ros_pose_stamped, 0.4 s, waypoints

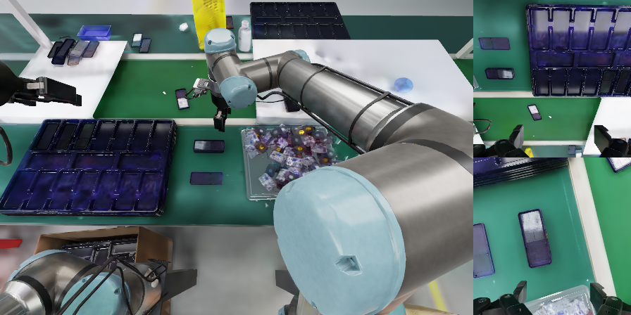R 546 45 145, -1 0 -100, 97 -25 -1, 80. L 374 370 436, 49 1 -87, -1 100 0, 88. Camera 77 2 762, 46 0 -89, 0 -100 0
right_pose: {position: {x: 0.5460, y: 0.0446, z: 0.1445}, orientation: {x: -0.790, y: -0.613, z: 0.002, w: 0.002}}
right_gripper: {position: 0.0796}
left_pose: {position: {x: 0.3745, y: 0.3698, z: 0.4355}, orientation: {x: -0.005, y: 0.967, z: 0.002, w: 0.255}}
left_gripper: {position: 0.0876}

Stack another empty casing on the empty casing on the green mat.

right_pose: {position: {x: 0.6246, y: -0.1095, z: 0.1527}, orientation: {x: -0.939, y: -0.344, z: 0.000, w: 0.002}}
right_gripper: {position: 0.0797}
